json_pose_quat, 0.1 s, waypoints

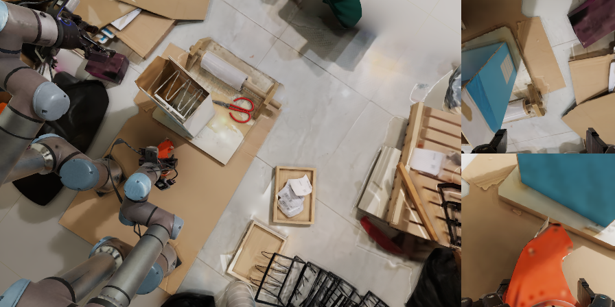R 269 131 75, 26 30 -92, 75 -66 0, 76. L 372 450 427, 49 1 -87, -3 100 0, 88. Camera 453 -96 1204, 5 7 -100, 82 -57 0
{"right": {"position": [0.269, 0.131, 0.075], "rotation": [0.084, -0.892, -0.405, -0.185], "gripper": 0.076}, "left": {"position": [0.372, 0.450, 0.427], "rotation": [0.252, -0.013, 0.968, 0.002], "gripper": 0.088}}

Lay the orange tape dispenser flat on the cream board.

{"right": {"position": [0.322, 0.056, 0.155], "rotation": [0.084, -0.892, -0.402, -0.188], "gripper": 0.036}}
